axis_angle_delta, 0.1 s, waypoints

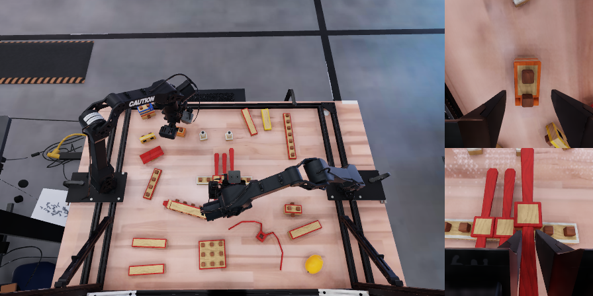R -2 -26 70, 65 2 -76, 2 -100 0, 13. L 246 206 60, 0 0 -100, -97 25 0, 49. Camera -301 15 1024, 42 0 -91, -1 -100 0

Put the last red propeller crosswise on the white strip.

right position: -0.2 0.0 -0.2; rotation: -0.49 0.32 0.81 0.4; gripper: 0.0
left position: 0.0 0.0 0.0; rotation: -0.15 -0.03 -0.99 1.0; gripper: 4.9
